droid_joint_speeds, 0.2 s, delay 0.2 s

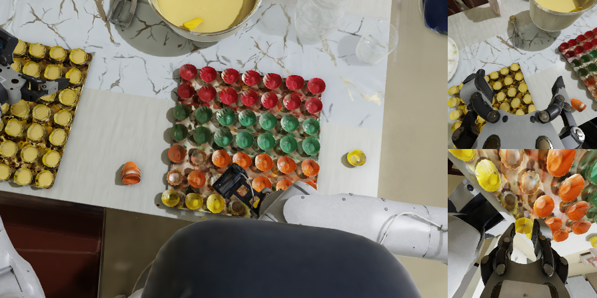R joints -17 -55 -10 -122 -26 36 71, 249 -45 57, 9 14 -99, 83 -55 0, 35. L joints 81 -65 -124 -99 42 -47 -66, 459 441 195, 76 -32 -56, -40 -92 -1, 121. Camera 184 29 980, 19 3 -98, 15 -99 0

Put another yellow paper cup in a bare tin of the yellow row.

[-0.01, -0.03, -0.03, 0.06, 0.00, -0.01, -0.05, 0.72, 0.00, 0.00, 0.00, 0.00, 0.00, 0.00, 0.00, 0.00]
